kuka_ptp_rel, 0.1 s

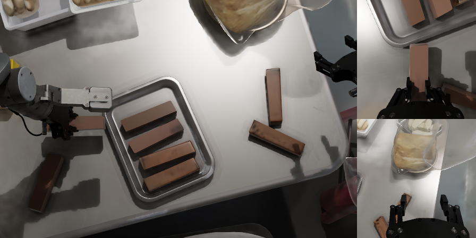R joints -3 11 24 -115 -26 51 63, 458 -321 236, 74 27 -61, 34 -94 0, 60. L joints -67 41 96 -73 -15 18 -58, 439 198 72, -3 -25 -97, -100 9 1, 21. Camera 125 20 1210, 25 -4 -97, -14 -99 0

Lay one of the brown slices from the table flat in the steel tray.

R: PTP_REL {A1 -0.70, A2 2.78, A3 -1.75, A4 0.81, A5 2.25, A6 0.09, A7 -0.85}
R: GRIP(40.1)
L: PTP_REL {A1 0.26, A2 -1.62, A3 -0.68, A4 0.30, A5 -0.89, A6 2.79, A7 0.84}
L: GRIP(17.5)
